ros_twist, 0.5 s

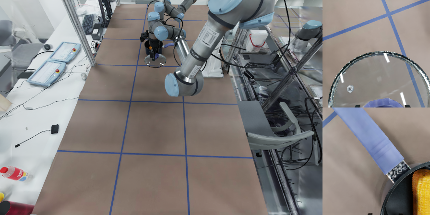R 409 -262 80, 0 1 -100, 67 74 1, 40. L 429 87 170, 0 0 -100, -35 -94 0, 63. Camera 353 1142 1000, 2 -57 -82, -100 -3 0

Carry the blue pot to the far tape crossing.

right_twist: {linear: {x: 0.001, y: 0.001, z: -0.016}, angular: {x: 0.00, y: 0.00, z: 0.00}}
right_gripper: {position: 0.036}
left_twist: {linear: {x: 0.000, y: 0.000, z: 0.000}, angular: {x: 0.00, y: 0.00, z: 0.00}}
left_gripper: {position: 0.022}
